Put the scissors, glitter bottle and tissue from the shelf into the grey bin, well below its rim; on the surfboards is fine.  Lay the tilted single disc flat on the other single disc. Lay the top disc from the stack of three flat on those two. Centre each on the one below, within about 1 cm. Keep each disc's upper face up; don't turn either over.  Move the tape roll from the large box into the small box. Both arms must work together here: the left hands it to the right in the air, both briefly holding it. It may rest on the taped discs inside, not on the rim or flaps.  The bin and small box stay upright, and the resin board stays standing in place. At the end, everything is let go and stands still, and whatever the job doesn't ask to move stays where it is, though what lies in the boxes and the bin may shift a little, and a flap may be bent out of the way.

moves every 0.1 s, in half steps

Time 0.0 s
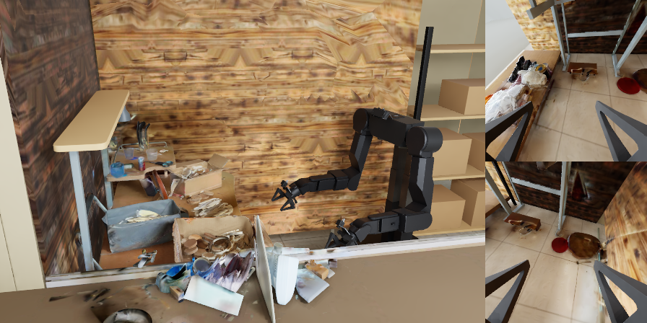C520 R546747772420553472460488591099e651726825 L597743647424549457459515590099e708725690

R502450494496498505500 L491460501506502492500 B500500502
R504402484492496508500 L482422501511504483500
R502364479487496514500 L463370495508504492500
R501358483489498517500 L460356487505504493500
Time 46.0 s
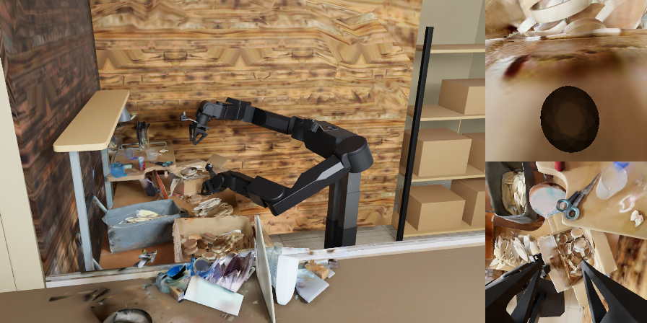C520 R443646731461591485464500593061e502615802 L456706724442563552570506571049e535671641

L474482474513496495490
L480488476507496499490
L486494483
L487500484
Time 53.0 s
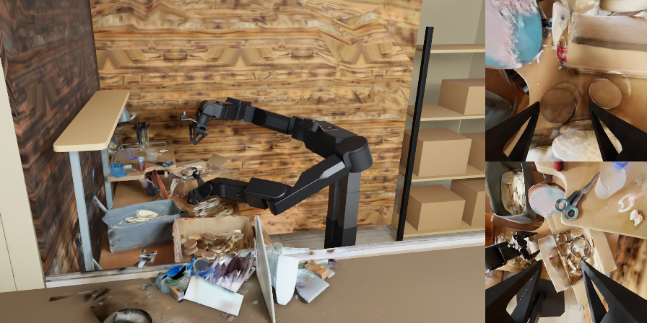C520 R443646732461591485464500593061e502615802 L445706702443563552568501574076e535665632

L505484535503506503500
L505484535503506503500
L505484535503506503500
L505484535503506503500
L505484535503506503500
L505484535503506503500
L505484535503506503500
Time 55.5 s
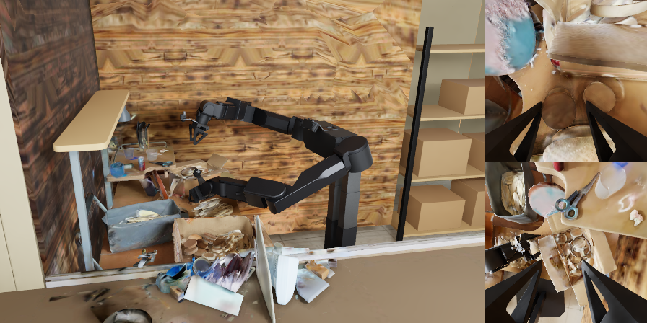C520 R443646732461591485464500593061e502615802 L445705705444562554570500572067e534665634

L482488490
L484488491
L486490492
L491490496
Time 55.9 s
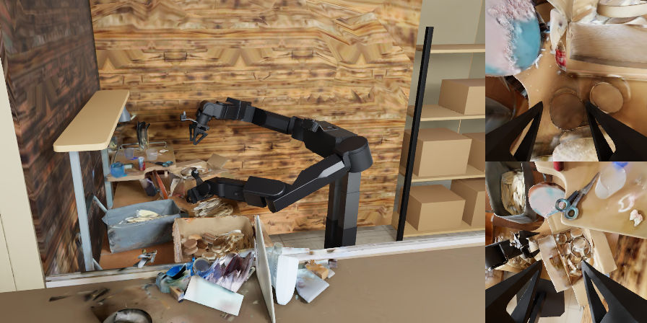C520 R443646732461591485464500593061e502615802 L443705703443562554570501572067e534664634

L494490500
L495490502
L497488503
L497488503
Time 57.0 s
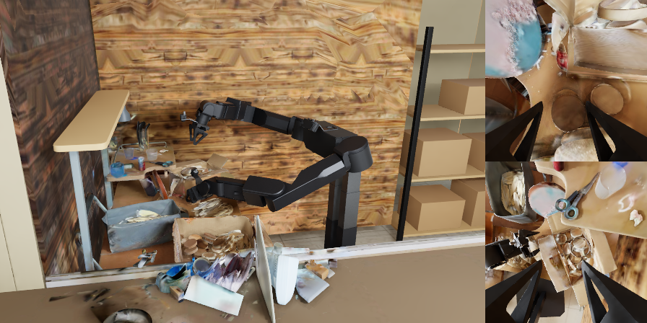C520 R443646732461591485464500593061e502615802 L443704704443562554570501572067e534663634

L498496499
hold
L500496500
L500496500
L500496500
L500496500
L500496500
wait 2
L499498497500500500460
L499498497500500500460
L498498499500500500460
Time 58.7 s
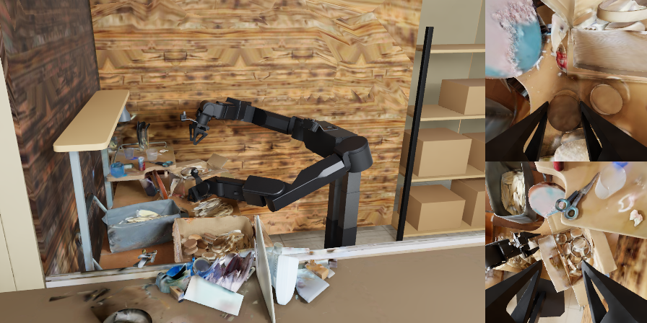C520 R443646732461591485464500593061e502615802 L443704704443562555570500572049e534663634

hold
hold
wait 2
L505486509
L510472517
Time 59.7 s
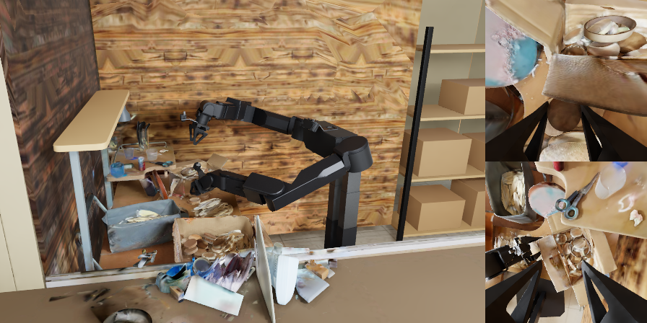C520 R443646732461591485464500593061e502615802 L446699711442561554568501573049e533663635

L534512549
L527512538
L522514529
L525516532
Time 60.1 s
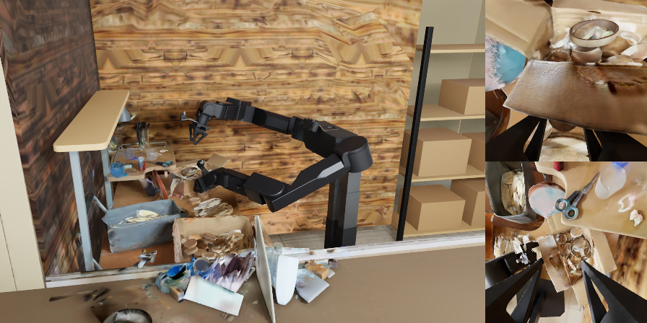C520 R443646732461591485464500593061e502615802 L449698717442561554569500573049e533665637

L527518533
L522514525
L517518516
L513524514e500502504
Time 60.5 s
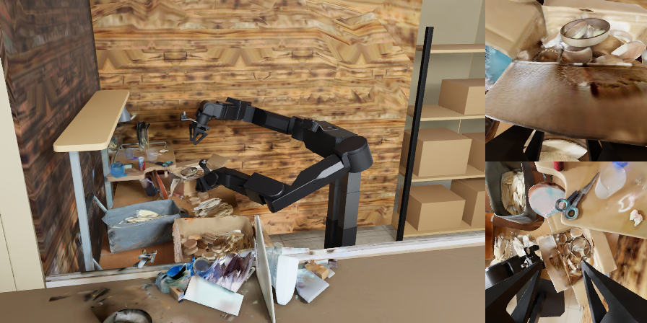C520 R443646732461591485464500593061e502615802 L451699719442561555569500572049e533666638

L514524513e498500504
L512526507
L507520503
L506520502
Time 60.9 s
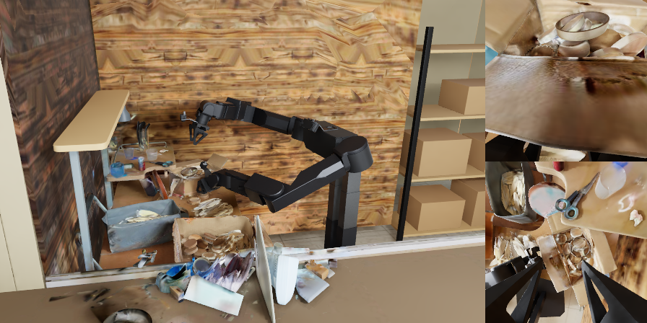C520 R443646732461591485464500593061e502615802 L451701721443561555569500572049e533666639

L506518500
L506518500
L507516503
L508516501
L508516501
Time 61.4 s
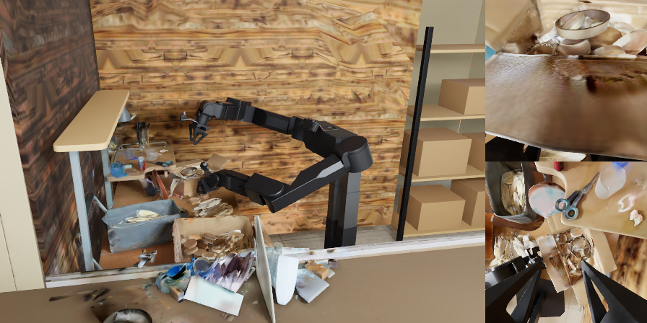C520 R443646732461591485464500593061e502615802 L452702721443561555569501572049e533666639

L506512502
L506512502
L506510502
L506510502
L506510502
L506510502
L506510502
L506510502
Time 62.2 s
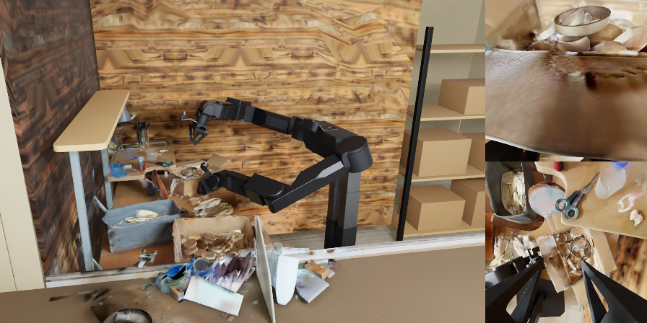C520 R443646732461591485464500593061e502615802 L452703721443561555570500572049e533667639

L504506502
hold
hold
hold
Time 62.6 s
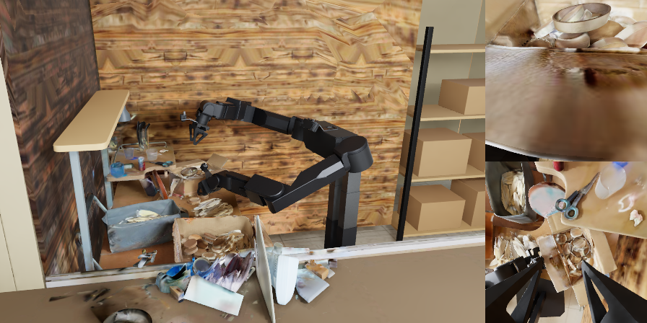C520 R443646732461591485464500593061e502615802 L452704721443561555570500572049e533667639

L500500500499500502516
L500500500500500500516
L501500498500500500515
hold
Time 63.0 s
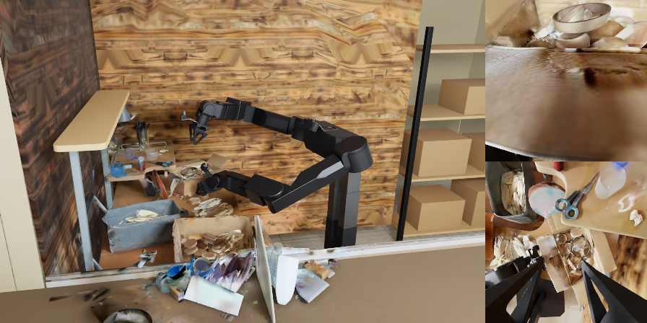C520 R443646732461591485464500593061e502615802 L452704721443561555570501572063e534667638

hold
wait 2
L518474484
L535448465
L543428449
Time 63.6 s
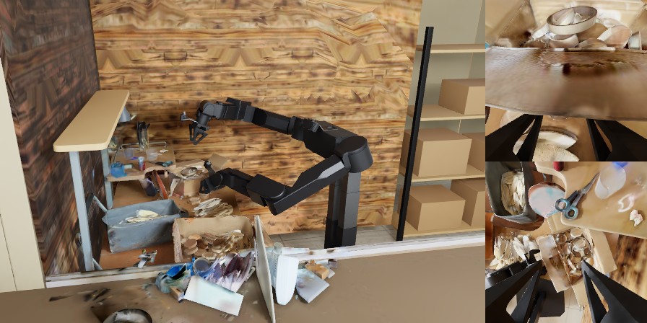C520 R443646732461591485464500593061e503615802 L458700719445563555570500571063e535667634

L538422436501498503500
L537428438501496503500
L537436444500496504500
L538450440499496502500
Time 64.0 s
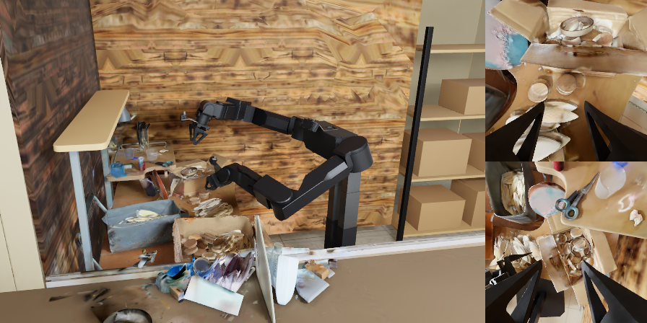C520 R443646732461591485464500593061e503615802 L464692709443564552568500573063e540666622

L524462454
L521462450501496503500e527500457
L527460442500494500500e533500453
L534458430501492503500
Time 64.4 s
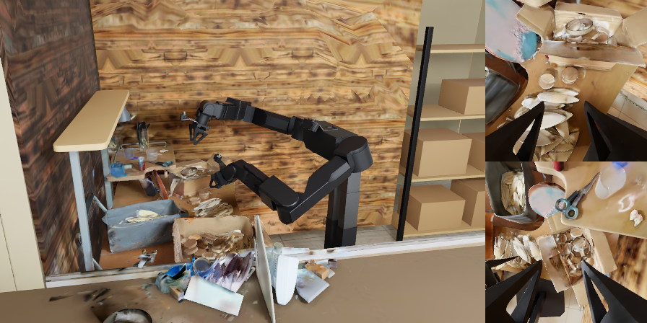C520 R443646732461591485464500593061e502615802 L471685698442564550566500575063e545666613

L526478444500494500500
L527478451500496500500
L533474447501494498500
L539466434500492500500
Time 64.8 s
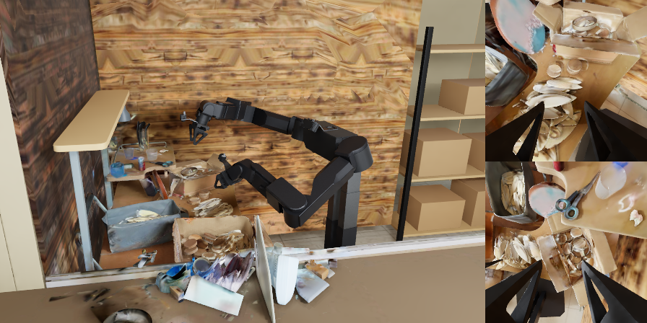C520 R443646732461591485464500593061e502615802 L477681688441566547563500578063e552665605

L526476444500494500500
L527474451500496500500
L532472444498494499500
L538464431498492499500e549496456
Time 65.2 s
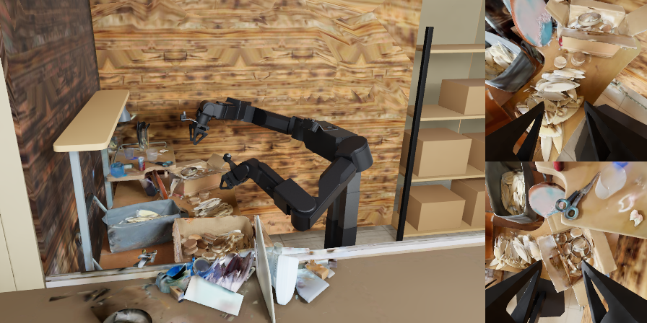C520 R443646732461591485464500593061e502615802 L483678678441567544560500580063e558663598

L524470443500492500500e540498467
L524470454501494503500
L535476448498494499500
L539470428498492499500
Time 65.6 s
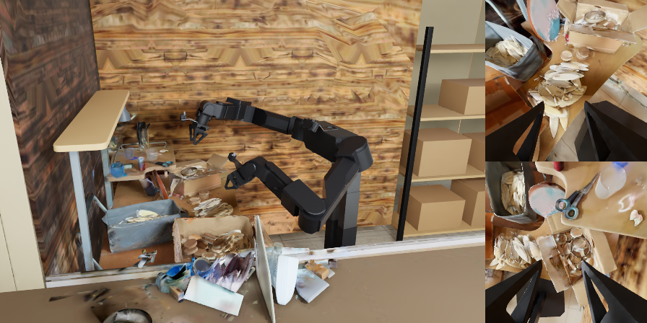C520 R443646732461591485464500593061e502615802 L488675670440568542558500582063e565663592

L526474444500494500500
L524472447499494502500
L533468447498494499500
L537464433497492501500
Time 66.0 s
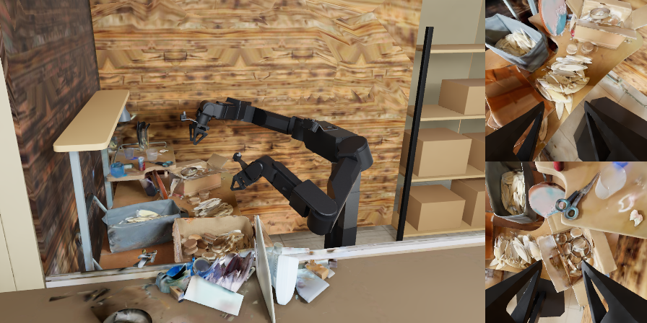C520 R443646732461591485464500593061e502615802 L495671659440570539554499584063e574660585

L526470444499492502500
L521472457499494502500
L521474466
L519474460497496503500
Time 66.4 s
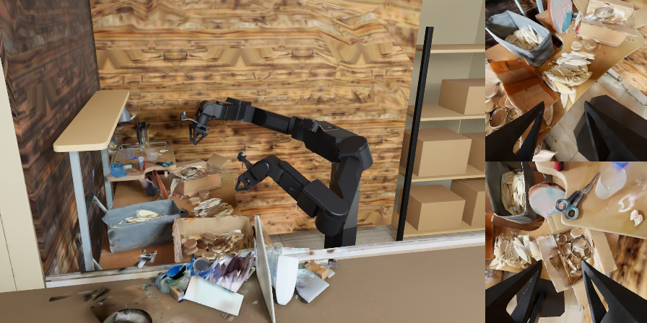C520 R443646732461591485464500593061e502615802 L500668651439570537551499586063e582658581

L514476462497494503500
L512476472
L511476479
L508478477499496502500
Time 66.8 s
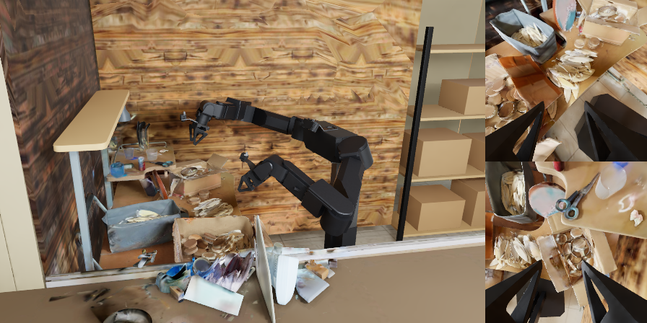C520 R443646732461591485464500593061e502615802 L502667647439571536550499587063e586657579

L508478477
L509478480e518474488
L508476477e521472487
L507482479495496502500
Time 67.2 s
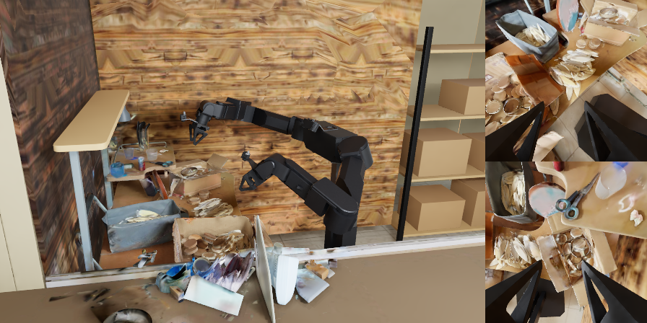C520 R443646732461591485464500593061e502615802 L503665645438570535549499587063e588654578

L504490491
L503492497
L501490494
L501488494
L501488494
L501488494
L501490494
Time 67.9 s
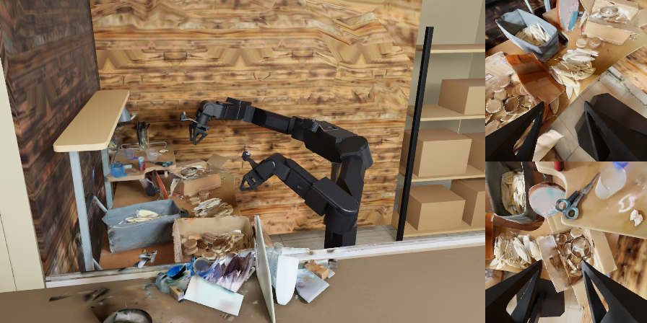C520 R443646732461591485464500593061e502615802 L503665644439571535549500587063e589654578

L501490494
L501492494
L501494494
L501494494
L500496496
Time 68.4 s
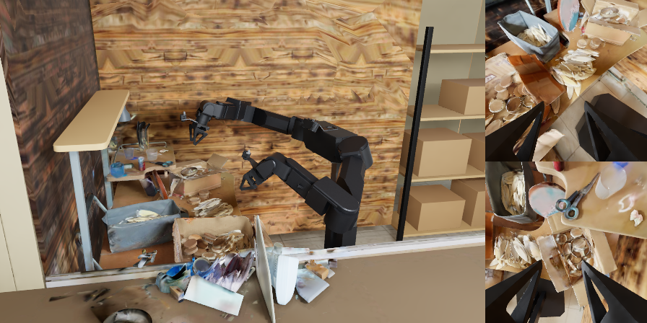C520 R443646732461591485464500593061e502615802 L503664644438571534549500587063e589653577

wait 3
B506500500
B511500500
B515500500
B519500500
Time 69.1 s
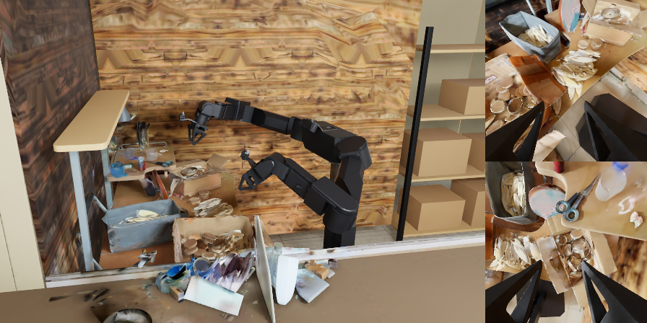C520 R441646731461591485464500593061e501615801 L502664643438571534549501587063e587653577

B520500500
B520500500
B520500500
B520500500
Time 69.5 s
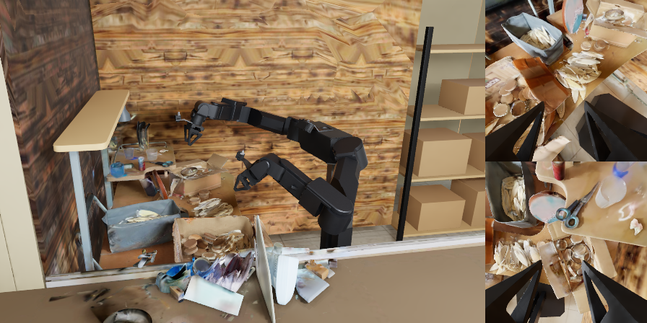C520 R436646729461591485464500593061e496615799 L497664641438571534548501587063e583653575

B520500500
B520500500
B520500500
B520500500
